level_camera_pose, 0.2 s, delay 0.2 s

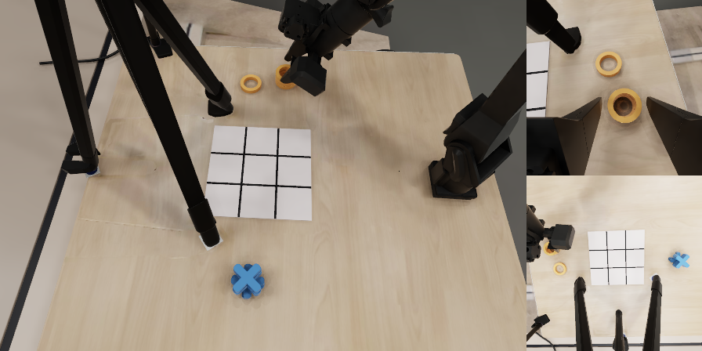R 48 504 489, -56 82 9, 16 0 99, 52. Camera 544, 0 89 46, 100 0 0
R512626372444582509516500599052

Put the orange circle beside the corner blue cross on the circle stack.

R516611372444582509517500599052
